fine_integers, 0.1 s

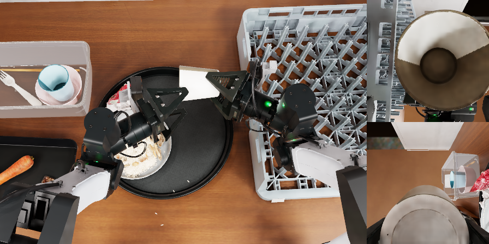R 375 -23 202, 49 87 -2, -2 -1 -100, 63. L 337 40 191, 51 -86 -4, 5 -2 100, 93. Camera 24 43 888, 36 -1 -93, -2 -100 0
37493,-2341,20178,-15477,4208,-3860,6336,33658,3981,19108,15602,4539,3813,9275

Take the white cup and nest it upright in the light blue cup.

37504,-2338,20175,-15473,4226,-3856,5904,34238,3457,20500,15448,4353,3979,9360
